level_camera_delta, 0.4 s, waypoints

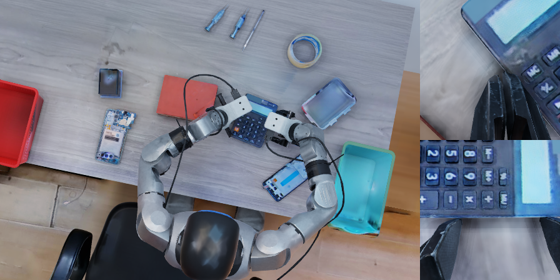R 189 1480 122, -48 84 25, 38 -6 92, 66. L 78 1486 164, 46 84 28, 47 3 -88, 0. Camera 1498, 0 100 5, 100 0 0

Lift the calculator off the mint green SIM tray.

R484476499503496504499 L519469484498507492500
